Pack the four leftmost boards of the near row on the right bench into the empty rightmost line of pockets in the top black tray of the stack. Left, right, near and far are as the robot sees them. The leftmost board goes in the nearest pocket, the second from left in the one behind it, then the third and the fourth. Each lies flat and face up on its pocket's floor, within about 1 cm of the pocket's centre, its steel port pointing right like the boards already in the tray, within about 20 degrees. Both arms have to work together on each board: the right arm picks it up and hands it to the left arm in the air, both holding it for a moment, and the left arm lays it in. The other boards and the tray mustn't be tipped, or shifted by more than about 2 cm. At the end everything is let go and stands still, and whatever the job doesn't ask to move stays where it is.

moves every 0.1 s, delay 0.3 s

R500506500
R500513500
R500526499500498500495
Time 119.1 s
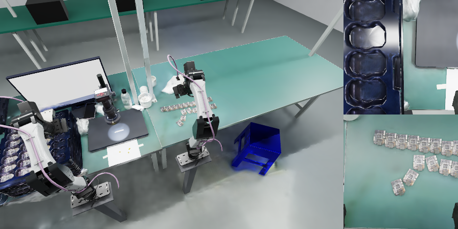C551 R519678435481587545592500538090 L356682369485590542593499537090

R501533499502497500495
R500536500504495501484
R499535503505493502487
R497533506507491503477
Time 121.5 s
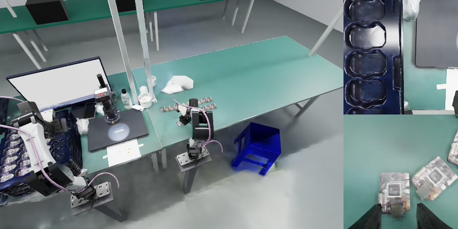C551 R520742433465584542575499566029 L356682369485590542593499537090

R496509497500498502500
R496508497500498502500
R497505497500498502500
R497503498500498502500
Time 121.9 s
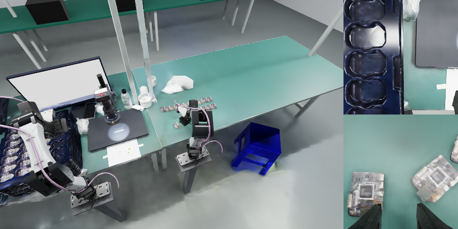C551 R520745433464583542575499566029 L356682369485590542593499537090

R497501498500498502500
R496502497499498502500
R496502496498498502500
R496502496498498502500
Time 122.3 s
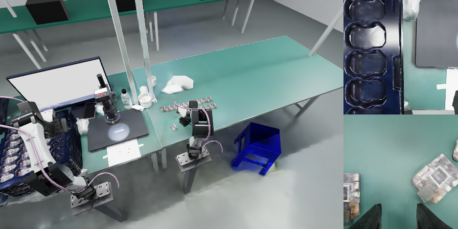C551 R520746433464583543575498566029 L356682369485590542593499537090

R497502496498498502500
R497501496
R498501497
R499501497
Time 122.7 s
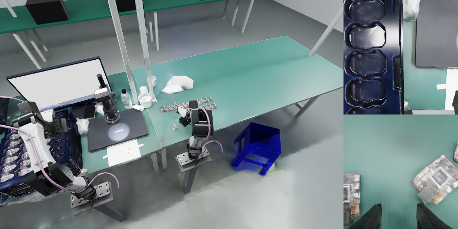C551 R520746433463583542574499567029 L356682369485590542593499537090

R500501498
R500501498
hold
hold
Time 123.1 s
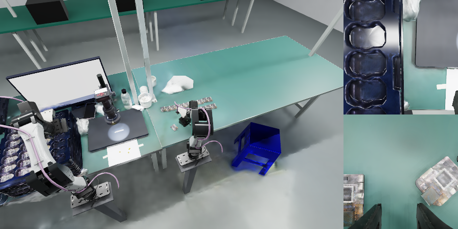C551 R519746432462583541574500568029 L356682369485590542593499537090

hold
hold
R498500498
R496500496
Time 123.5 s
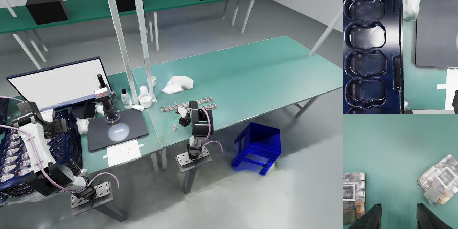C551 R519746432462583541574501568029 L356682369485590542593499537090

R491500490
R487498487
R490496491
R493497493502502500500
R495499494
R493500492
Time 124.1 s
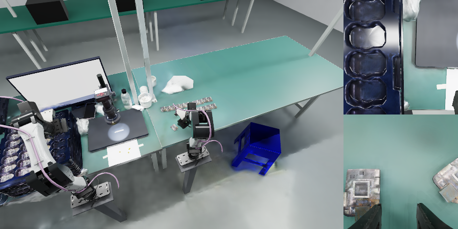C551 R516747428460583539572501570029 L356682369485590542593499537090

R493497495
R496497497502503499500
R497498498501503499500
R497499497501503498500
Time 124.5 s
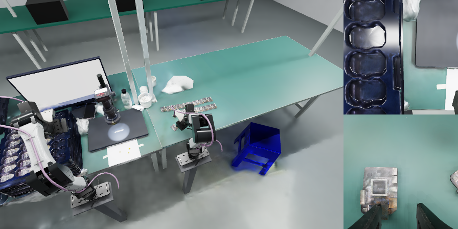C551 R513747425459583539571502570029 L356682369485590541593499537090

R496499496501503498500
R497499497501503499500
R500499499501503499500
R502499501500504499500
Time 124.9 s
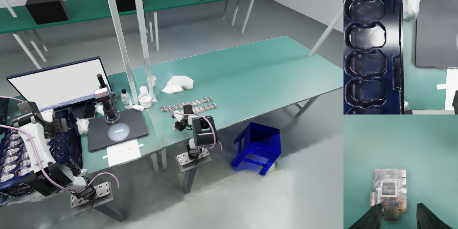C551 R511746423459583539571501571029 L356682369485590541593499537090

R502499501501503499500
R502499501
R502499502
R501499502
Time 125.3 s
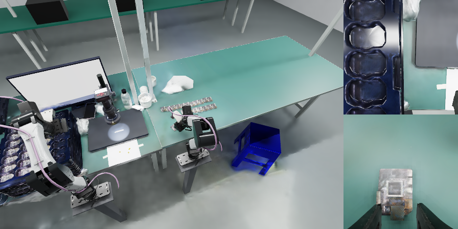C551 R510746422460583539571502570029 L356682369485590541593499537090

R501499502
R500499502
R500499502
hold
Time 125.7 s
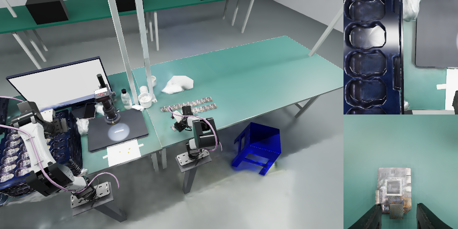C551 R511746422461583540572501569029 L356682369485590541593499537090

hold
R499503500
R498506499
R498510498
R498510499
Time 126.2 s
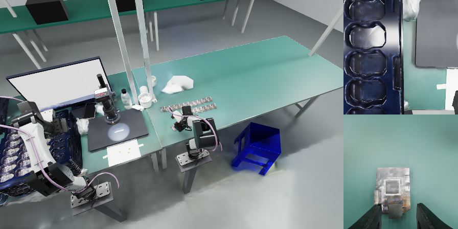C551 R511746423461583541573500568029 L356682369485590541593499537090

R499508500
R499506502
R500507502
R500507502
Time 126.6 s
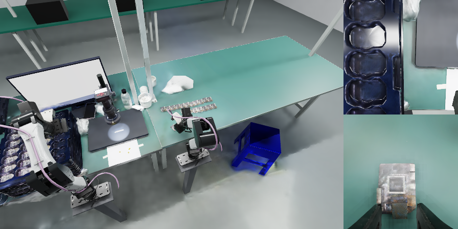C551 R511749421461583540573500569029 L356682369485590541593499537090

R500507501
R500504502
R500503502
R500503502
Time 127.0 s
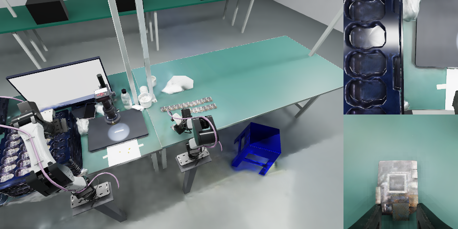C551 R511751421461583541573500569029 L356682369485590541593499537090

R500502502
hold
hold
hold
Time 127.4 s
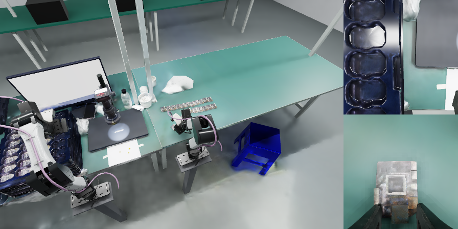C551 R510752421461582541573500569029 L356682369485590541593499537090

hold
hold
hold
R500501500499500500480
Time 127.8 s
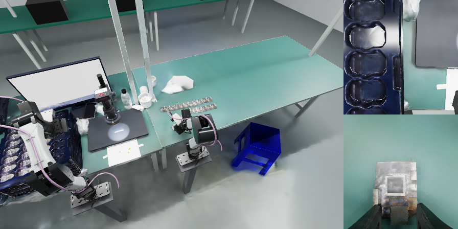C551 R510752422461582541573500569029 L356682369485590541593499537090

R500501500499500500480
R501501500499500499489
R501501499499500499495
R501501498499500499495
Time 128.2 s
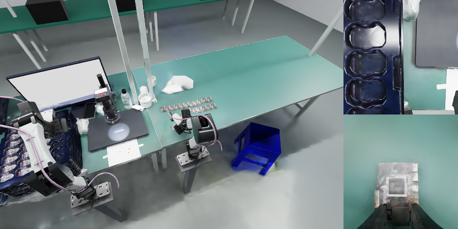C551 R510752422460582541573500569016 L356682369485590541593499537090

R502501499499500499495
R501495498499500499504 L506502499
R500488498 L511503497
R495475494 L523507494498497499500
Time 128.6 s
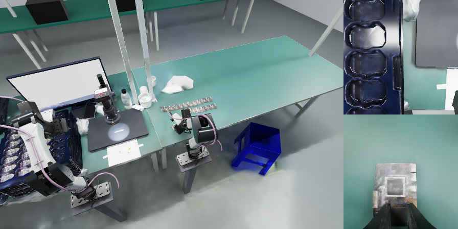C551 R510752422460582542573500569013 L356682369485590541593499537090

R490463493501498501500 L532506491498494499500
R482457489503496503500 L533505490497491499500
R480461483501495504500 L528505488496488498500
R478466477499495504500 L522507488494485497500
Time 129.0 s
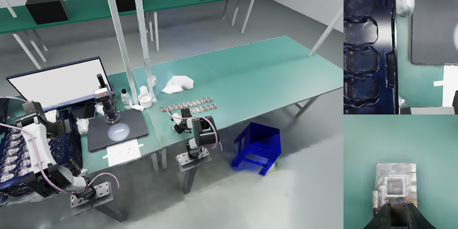C551 R510749421462583541572499569013 L361685369486591540594499535090

R485478482498497503500 L513507489494487498500
R483477482500497503500 L514507488493486498500
R480476481501497504500 L516508488492486497500
R473468479503495506500 L521510488491485497500
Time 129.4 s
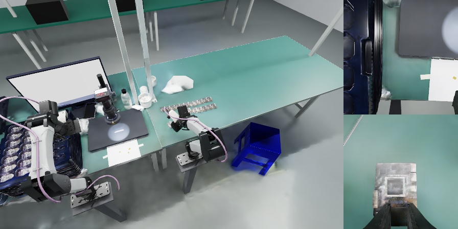C551 R503736417456579542567498574013 L371686368486592537592498540090

R481472488503498506500 L514508490493488497500
R481475489503498506500 L518508490492484497491
R479476486503497506500 L524508489490481495491
R471473480504495507500 L533510490489479493488
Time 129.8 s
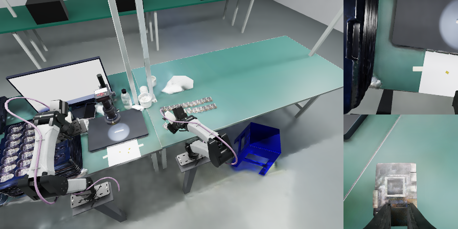C551 R495729409450577539560499580013 L379688367486595529588498548090

R469470480505495508500 L535508491491476492492
R469469482505496509500 L534506491493474491489
R469471483505497510500 L535505492495474489493
R467471483505498511500 L537506494494474487490
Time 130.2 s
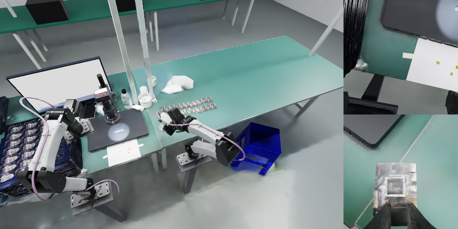C551 R487725402445576535553499585013 L389692366489598519580497560075

R465472483505498512500 L540507496492475486493
R462471485505498513500 L541507498490476485492
R460469486505498514500 L542507499488476486495
R458469485505498514500 L541506500487477487500
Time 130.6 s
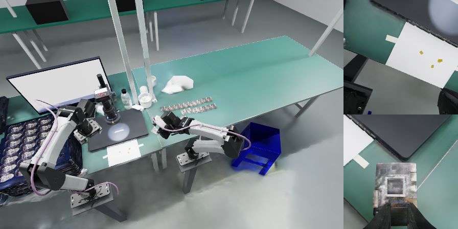C551 R480721394439573532545499589013 L400694366495599514568493573064

R456469484505498515500 L542505502487479488500
R455470483504498516500 L541505504486481489500
R455470483503499516500 L540505505487482491500
R456471485502500515500 L537506507490486493500
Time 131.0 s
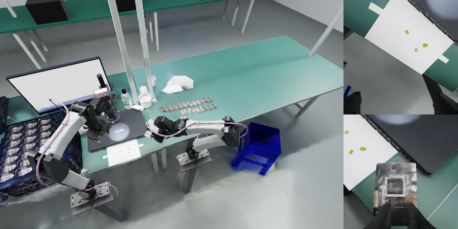C551 R470719386435570528538498593013 L413697369505600505552493585058

R458469487502501515500 L532506506492489495500
R462471490501502514500 L526504506495492497500
R468474492501502513500 L520503506496494498500
R472475495500502512500 L516504505497496499500
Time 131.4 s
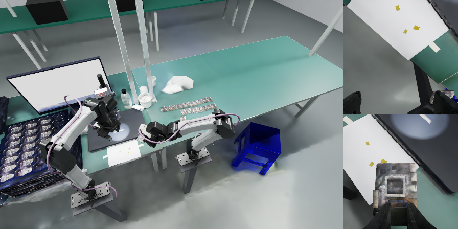C551 R459719379431568526533496594013 L425700373513599496539498592058

R476476496500502511500 L512504503497497499500
R478477496500502510500 L510504502497498499500
R480478496500502510500 L508502501497498500500
R481479497499502509500 L507503500497498500500
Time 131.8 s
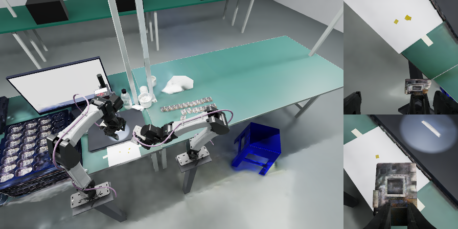C551 R452717376429565527533496594013 L432703376515599496535499594058

R482480497499502509500 L506504498497499500500
R481479497499502509500 L505506497497499500500
R483480497499501509500 L504506496497499500500
R486480498499501509500 L502506495496499501500
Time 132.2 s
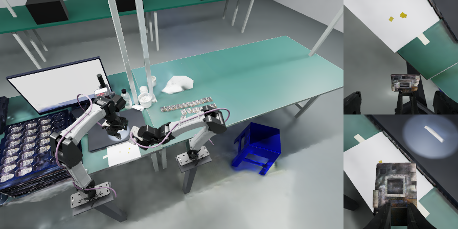C551 R449717375429564528533496594013 L433704378515599496535498594058

R489480499500501509500 L501506493495499501500
R489481499500501508500 L500506492494499501500
R490481499500501508500 L499506492494499501500
R490481499499501508500 L499506492494499501500
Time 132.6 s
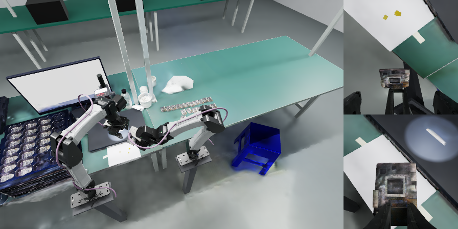C551 R447717375428564528533497594013 L435704379516599498535496594058

R491483499499501507500 L499505492495499501500
R494488499499500505500 L498503492496499501500
R497493499500500503500 L498501494497500501500
R500497500 L499499496
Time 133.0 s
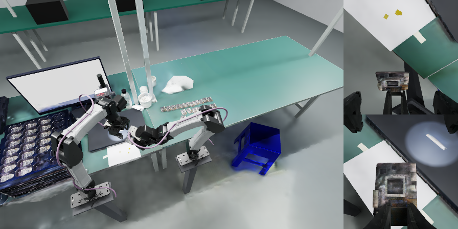C551 R446714374426561528534498594013 L435705379516599496534498594058

L500499498
hold
hold
hold
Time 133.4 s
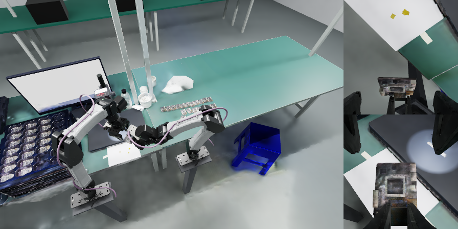C551 R444712374424559528534499594013 L435706377516599493534501594058

R501502500 L500499502
R501502500 L500499502
R501502500 L500498502
R501502500 L500499502
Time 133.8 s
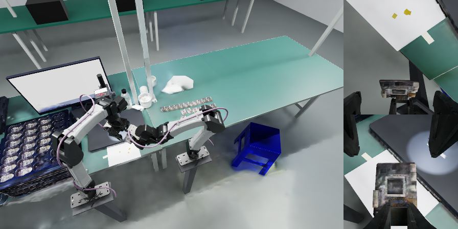C551 R444712374424558528534499594013 L435706376515599493534502594058

R501502500 L500499502
R501502500 L500498502
R501502500 L500498502
R501502500
R501502500
R501502500
R501502500
hold
R501502500 L501505499
L502508498500500499500
L502508498
L502510498501500498500
L504509499502501497500
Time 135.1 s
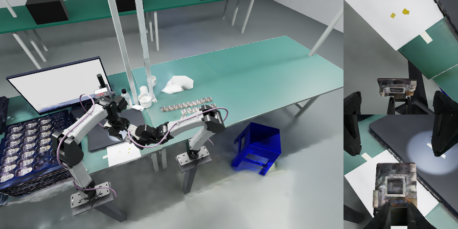C551 R444712374424558528534499594013 L435706377516599493534501594058

L504508499502501497500
L504505499502501497500
R501502500 L504503499503500498500
L503503498503500498500
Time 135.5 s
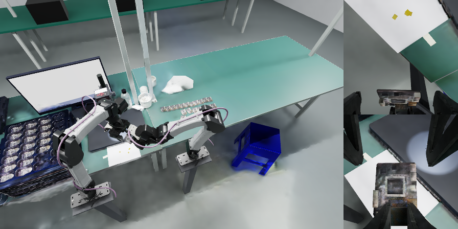C551 R444712374424558528534499594013 L435709376515598492534503594058

L503502498502500498500
L502499499503500498500
L501497499503500498500
L501497498
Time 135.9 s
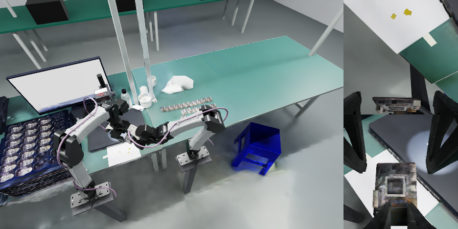C551 R444712374424558528534499594013 L436712376516598492534502594058

L501497497
L500497497
L501497498
L501497499
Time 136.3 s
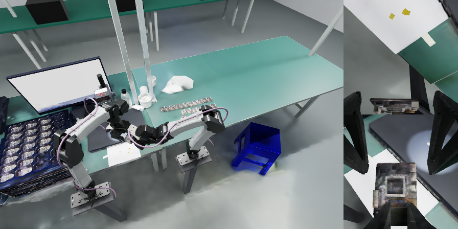C551 R444712374424559528534499594013 L436712377516598492535502594058

L501498500
hold
hold
hold
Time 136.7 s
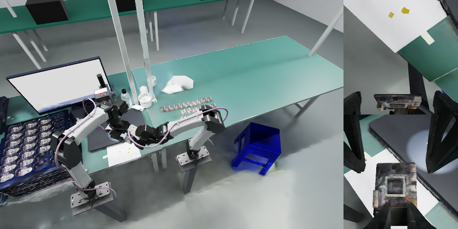C551 R444712374424559528534499594013 L436711376518598494535499594058

L502502499
L504503499500499502500
L503503499
L501502500
L499502501
L498502502
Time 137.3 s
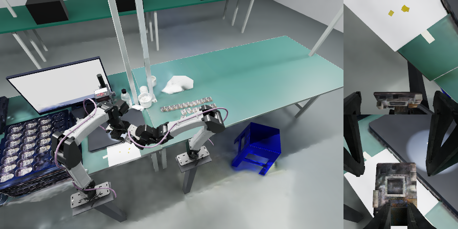C551 R444712374424559528534499594013 L437711376518598494535499594058

L498502501
L498502501
L498502501
L498502501
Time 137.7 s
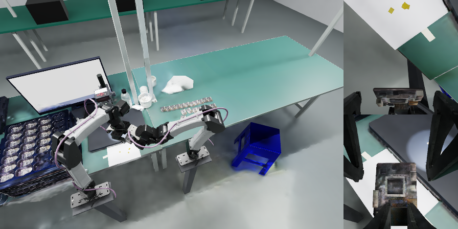C551 R444712374424559528534499594013 L438711375518598494534499594058

L498501501
hold
hold
hold
L500502500
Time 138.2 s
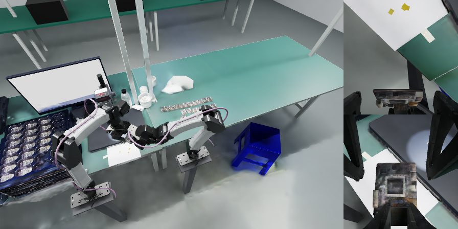C551 R444712374424559528534499594013 L437711376517598495534499594058

L499504500
L499504500
L500503500
hold
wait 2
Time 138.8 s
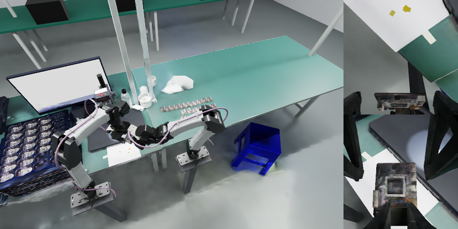C551 R444712374424559528534499594013 L437712375517598494534500594058

hold
L500501501500500499472
L500501501500500500472
L500500500500500500485
L500500499499500500495
L500500499499500500495
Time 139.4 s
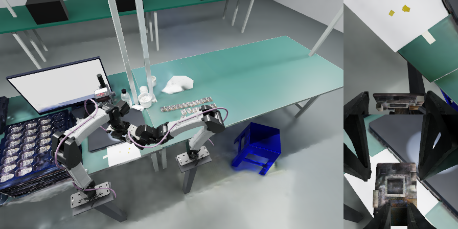C551 R444712374424559528534499594013 L437712376517598495534499594041

L500500499499500500495
L500500499499500500505
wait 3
R500500500500500500514
R500500501500500500514
R500500501500500500510
hold
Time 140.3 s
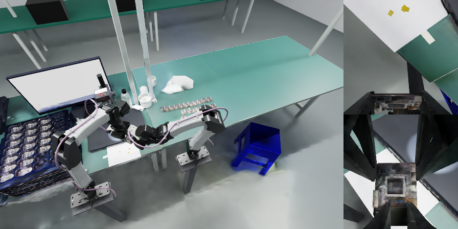C551 R444712374424559528534499594015 L437712376517598495534499594036

L501498501
L501498501
R506498499 L501498501
R511495498 L501498502
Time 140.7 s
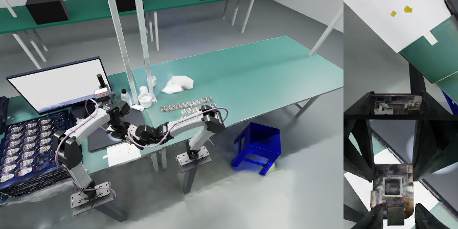C551 R445712374424559528534499594026 L437713375516598493534501594036

R525494503499502500500 L496497499
R534494509499504499500 L491497496
R540500516499509497500 L480495490
R541506522498513495500 L469494484501498500500
R540512528498516494500 L462491480501496500500
R541516531497518493500 L461490479501495500500
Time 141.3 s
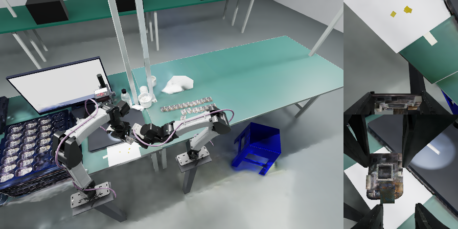C551 R452709375423557529535500594026 L436713375516598493534501594036

R540516532497520493500 L461491479501494500500
R538515531496521493500 L461494478500493501500
R537515532496522493500 L461495478500492501500
R538516532495523493500 L462495478500491501500
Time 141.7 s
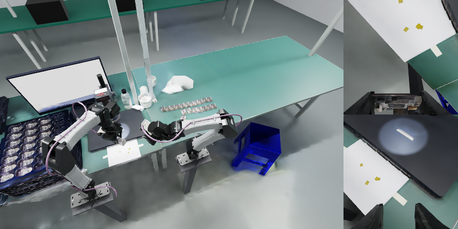C551 R465711384432561540551500586026 L424710371517598496526500596036

R538516532495523494500 L461495478499491501500
R537516531495524495500 L461495478499491502500
R536517531495524495500 L461496478499490502500
R535517531494524495500 L462497478499490502500
